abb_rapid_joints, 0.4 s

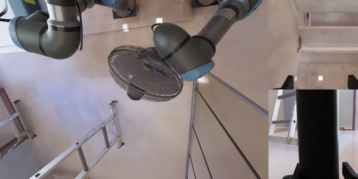R joints 222 -38 129 -91 99 -180, -464 133 127, -53 85 3, 85 53 -1, 66. L joints 72 -126 111 -100 -81 -18, 373 310 604, 47 0 -89, 2 -100 1, 87. Camera -239 6 1111, -36 22 -91, -9 -98 -20
T_ROB_R: MoveAbsJ [221.9,-38.1,128.7,-90.8,99.1,-180.1], vmax, fine, tool0;
T_ROB_R: g_MoveTo 66.5;
T_ROB_L: MoveAbsJ [72.0,-125.5,110.5,-99.9,-81.3,-17.6], vmax, fine, tool0;
T_ROB_L: g_MoveTo 87.3;

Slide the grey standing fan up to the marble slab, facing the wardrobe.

T_ROB_R: MoveAbsJ [220.8,-38.1,129.3,-91.5,97.5,-180.1], vmax, fine, tool0;
T_ROB_R: g_MoveTo 66.7;
